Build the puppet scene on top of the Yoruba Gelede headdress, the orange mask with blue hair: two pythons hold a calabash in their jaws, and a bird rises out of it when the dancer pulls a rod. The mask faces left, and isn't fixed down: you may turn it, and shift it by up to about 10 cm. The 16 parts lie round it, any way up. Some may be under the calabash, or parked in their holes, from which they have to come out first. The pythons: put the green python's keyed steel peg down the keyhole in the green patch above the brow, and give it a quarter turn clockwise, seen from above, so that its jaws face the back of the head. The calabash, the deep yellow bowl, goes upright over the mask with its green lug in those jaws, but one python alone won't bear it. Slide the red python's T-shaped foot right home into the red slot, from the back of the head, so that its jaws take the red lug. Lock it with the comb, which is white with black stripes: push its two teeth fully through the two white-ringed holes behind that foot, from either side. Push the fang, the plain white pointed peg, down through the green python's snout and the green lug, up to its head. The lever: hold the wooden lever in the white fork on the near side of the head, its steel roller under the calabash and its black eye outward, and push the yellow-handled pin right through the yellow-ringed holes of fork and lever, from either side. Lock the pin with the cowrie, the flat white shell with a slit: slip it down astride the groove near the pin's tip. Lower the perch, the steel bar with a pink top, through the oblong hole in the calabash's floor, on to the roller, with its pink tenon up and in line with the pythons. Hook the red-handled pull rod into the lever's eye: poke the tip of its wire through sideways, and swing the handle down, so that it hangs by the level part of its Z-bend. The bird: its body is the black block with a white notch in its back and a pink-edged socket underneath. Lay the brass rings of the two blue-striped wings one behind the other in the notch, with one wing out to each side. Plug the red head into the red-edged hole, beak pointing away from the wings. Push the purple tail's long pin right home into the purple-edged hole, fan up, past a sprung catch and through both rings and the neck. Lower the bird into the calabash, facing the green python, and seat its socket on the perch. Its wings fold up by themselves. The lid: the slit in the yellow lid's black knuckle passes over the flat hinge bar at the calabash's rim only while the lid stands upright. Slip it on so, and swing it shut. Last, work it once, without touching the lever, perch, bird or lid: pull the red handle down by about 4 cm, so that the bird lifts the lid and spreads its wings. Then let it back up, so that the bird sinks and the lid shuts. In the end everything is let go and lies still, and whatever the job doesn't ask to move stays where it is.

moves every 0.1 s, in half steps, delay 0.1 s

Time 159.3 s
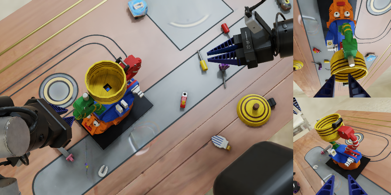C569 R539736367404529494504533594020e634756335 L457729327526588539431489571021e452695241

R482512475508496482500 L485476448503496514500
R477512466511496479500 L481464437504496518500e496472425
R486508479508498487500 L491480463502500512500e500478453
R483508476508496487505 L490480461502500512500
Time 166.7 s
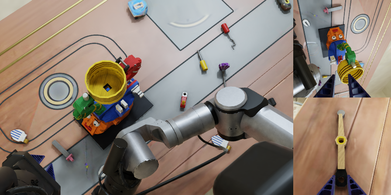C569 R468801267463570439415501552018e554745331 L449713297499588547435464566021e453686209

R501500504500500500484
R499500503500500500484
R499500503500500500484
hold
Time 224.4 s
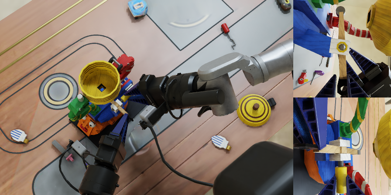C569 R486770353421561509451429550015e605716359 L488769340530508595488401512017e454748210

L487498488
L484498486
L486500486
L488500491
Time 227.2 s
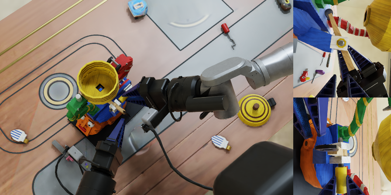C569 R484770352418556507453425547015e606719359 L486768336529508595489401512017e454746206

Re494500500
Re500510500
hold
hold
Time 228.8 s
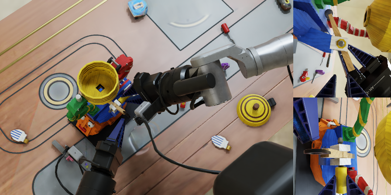C569 R484770352424565501446436555015e602714359 L486768336529508595489401512017e454746206

R499504498523500523490
R502504499523500523490
R501504497503500503490
R501504497483500483490
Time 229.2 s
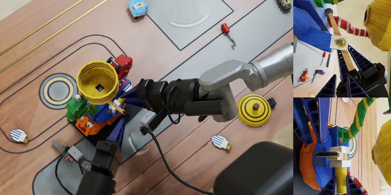C569 R483770351416554509455423545015e604719359 L486768336529508595489401512017e454746206

R501504497486500486490
hold
R501504497
R501504497
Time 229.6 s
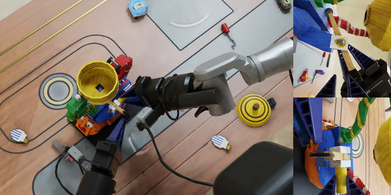C569 R483770351420560506450429550015e602715359 L486768336529508595489401512017e454746206

R501504497
R501504497
R501504497
R501504497
R501504497
R501504497
R501504497
R501504497
R501504497
R501504497500500500514
R501504497500500500508
R501504497499500498506
R499496504
R499496504
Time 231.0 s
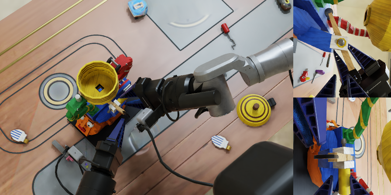C569 R484771350421561505450430551024e602715359 L486768336529508595489401512017e454746206

R499498504
R510490503
R518482502
R532472501
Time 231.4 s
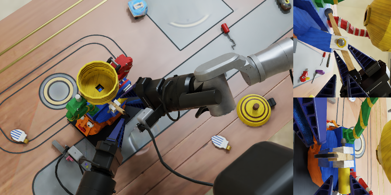C569 R485770350421561505450430551024e603715359 L486768336529508595489401512017e454746206

R543464501
R525470506
R505482507
R498492507
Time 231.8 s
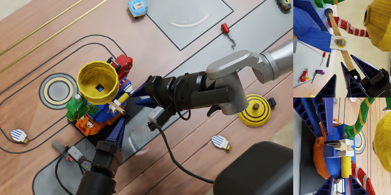C569 R491767349421561505449431551024e609711358 L486768336529508595489401512017e454746206

R498492507
R498492507
R498490507
R498490507
R498492507
R500494506
R500494506
R500494506
R500494506
R500494506
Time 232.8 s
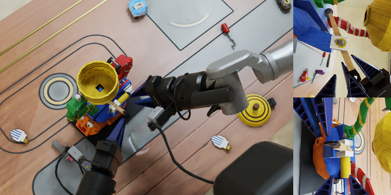C569 R491766350421561505449430551024e609711358 L486768336529508595489401512017e454746206

R499496504
R499496503
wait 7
R508496505496506499500 L498504494500504506500
R516492509489512498500 L496506489498510513500
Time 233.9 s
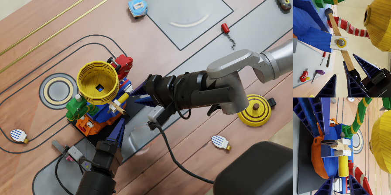C569 R491766350421561506450430552024e610710358 L486769336529509595489401512017e454745206

R527484509482518496500 L489512483498514524505
R532480512477524496500 L488514479498518530505
R535478515475526496500 L487516477496520531506
R537478514475526496500 L487514477496520531500
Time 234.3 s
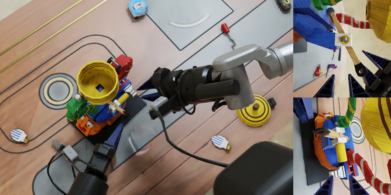C569 R497763353424564508457440568024e613707357 L484771332538516591508401514022e450737207

R535478515477526496500 L485516478496520531506
R535478513477526496500 L487516477496520531500
R535478515475526496500 L485516478497518533506
R536478517475526496500 L487514477499518532500
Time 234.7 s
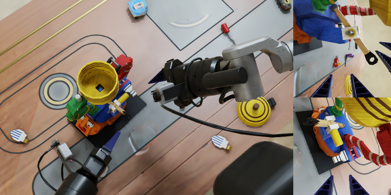C569 R504759356428569510470456585024e618703356 L482774328545527585532406513029e447727209

R535478519475528494500 L487514477498520530505
R534476517476528494500 L485516478496520531500
R534476517477526496500 L485514478496520531505
R537478519475526496500 L487514477496520531500
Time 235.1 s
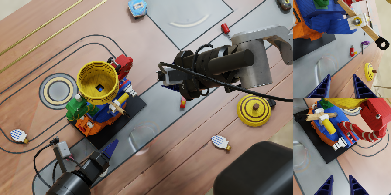C569 R512754359433574511486474595024e622699354 L479777323549540577554416509034e446720210

R537478521475528496500 L485514478498518530500
R535478519475528496500 L485514478498518530500
R534478517475528496500e513500495 L487516477496520531500
R535478519475528494500e511500496 L489514476496520531500
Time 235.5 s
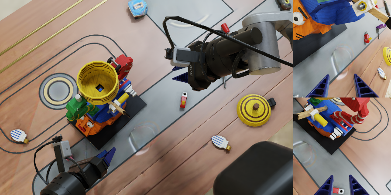C569 R519750362437577509505492600024e626696352 L476781318549552570572430502037e446715211

R537480519475528494500 L489512476498520530500
R537478519475528496500 L489514476498520530500
R537478519475526496500 L489514476496520531500
R537478519475528494500 L489514476496520531500
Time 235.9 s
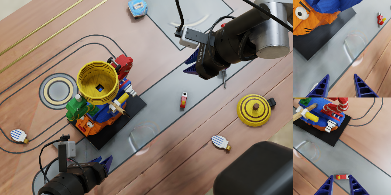C569 R527746365442581506524510596024e628695350 L473784313545564562585448492037e446710212

R535478519475528494500 L489512476496520531500
R534478517477528496500 L489514476496520529500
R537478519477528496500 L491514476498522529500
R536478517475526496500 L489514476498520530500
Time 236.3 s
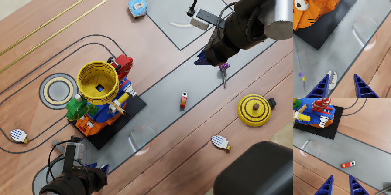C569 R534742368446584502543525586024e629694349 L470787309538575554593468480037e447707212

R532480518477526496500 L492512477498518529500
R527484516480522497500 L495510481497516522500
R521488511484516497500 L496510482498514518500
R513494508491510499500 L497506491498508511500
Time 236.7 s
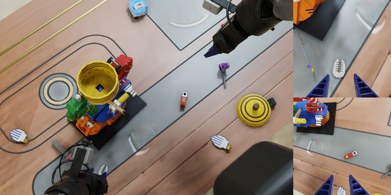C569 R541738371449586497557536574024e630693349 L468789305529582549594485469037e447704211

R510496505493508498500 L499504492499506509500
R513496506490510497500 L497504492499506509500
R513496506490510497500 L498504490499506509500
R510496505493508498500 L497504492500506511500
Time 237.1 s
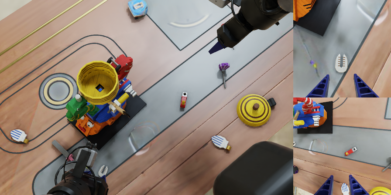C569 R543736372449586496562540567024e630693349 L467790303525584547593492465037e447704211

R510496503493508498500 L499506492499506509500
R510496505491508499500 L499506492497508510500
R510498505493506498500 L497504492498506507500
R505502502
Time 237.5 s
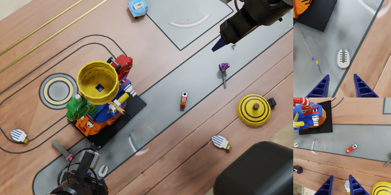C569 R545735373450586494566543562023e630693349 L466791302522586546592497461037e447703211

hold
hold
hold
L504514505
L508526510499502503500
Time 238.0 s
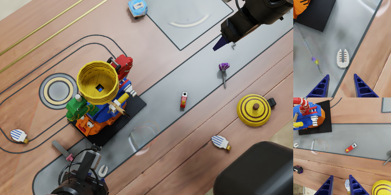C569 R546735373450586494567543561023e630693349 L466791302521586546592498461037e447703212

L513530512
L510526511
L508522510
L505520509499502498500
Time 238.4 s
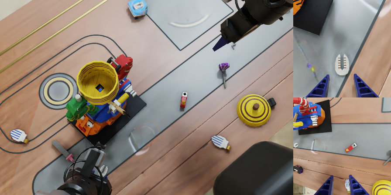C569 R546735373450586494567543561023e630693349 L468796304521587545592499460037e446706215

L505514507
L504512505
L504512505
L504514505
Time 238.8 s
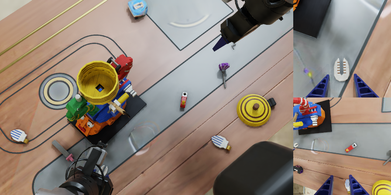C569 R546736373450586494567543561023e630693349 L469799305522587545591499459037e446707217

L505514507
L504510505500500500463
L501504502500500500463
L500502500500500500477
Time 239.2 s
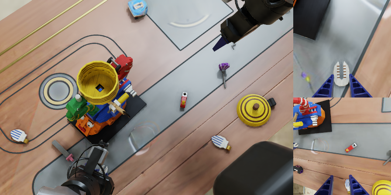C569 R546736373450586494567543561023e630693349 L469801306521587545591499459023e446708219

L500502500498500501478
L500502500498500501478
L502502499500500500478
hold
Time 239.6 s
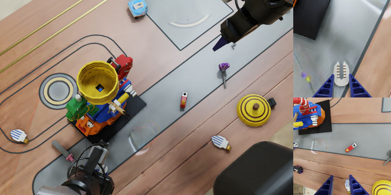C569 R546736373450586494567543561023e630693349 L469801306521587545591499459023e446708219

hold
hold
hold
L499486498
L500470500
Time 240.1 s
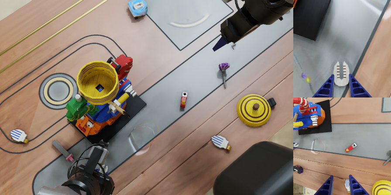C569 R546736373450586494567543561023e630693349 L469801306521587545591499459023e446708218

L492446501500494494490
L484434497498488488490
L467454491496480482490
L462476488496476476490
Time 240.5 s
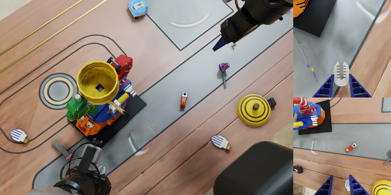C569 R546736373450586494567543561023e630693349 L468792304525586544593491465023e446705215

L460490483493474475490
L460488485493474475490
L467486491492474473490
L471486496490472474490
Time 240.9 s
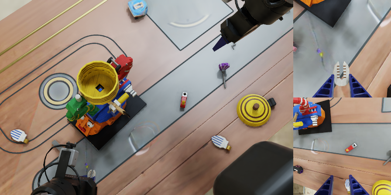C569 R546736373450586494567543561023e630693349 L461789301533583545594472482023e447705211

L478484504492474473490
L484482508492474473490
L486482509493474475490
L490480514493474475490
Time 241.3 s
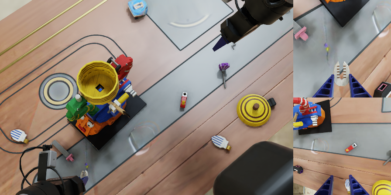C569 R546736373450586494567543561023e630693349 L457786300541579546588453503023e447707212

L493480517492476473490
L494478519492476473490
L497476522492474473490
L500476523492474473490
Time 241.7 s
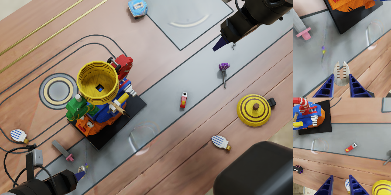C569 R546736373450586494567543561023e630693349 L456782303547573550575438522023e446708214

L503476525494476472490
L503476526492476473490
L504476528492474473490
L507474531495474474490
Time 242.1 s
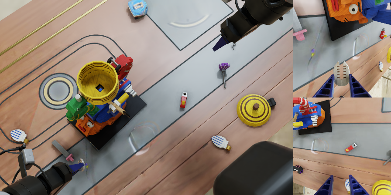C569 R546736373450586494567543561023e630693349 L457778308551567554555426538023e446710216

L507474531493476475490
L512476532492476473490
L514474533494476472490
L514476533492476473490
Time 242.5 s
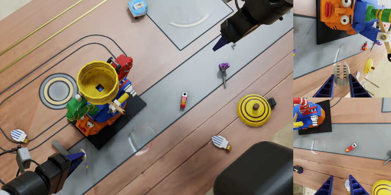C569 R546736373450586494567543561023e630693349 L459773314552560561532420551023e446710217

L519478534492476473490
L521478535492476473490
L522478532492476473490
L520480533493476475490
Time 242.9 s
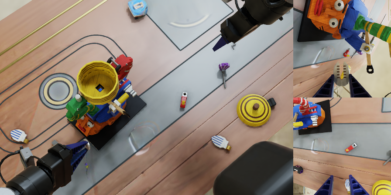C569 R546736373450586494567543561023e630693349 L462769320552553567505420560023e446711217

L525480534495476474490
L527480535494476472490
L531484533492476473490
L534488536492476473490
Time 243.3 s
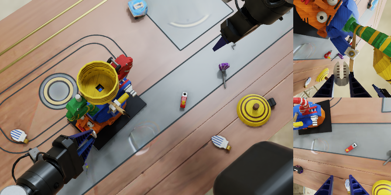C569 R546736373450586494567543561023e630693349 L467766327549547573478425563023e446710217

L538488535493478475490
L534490530494482479490
L530490525496486484490
L519494517499492492490
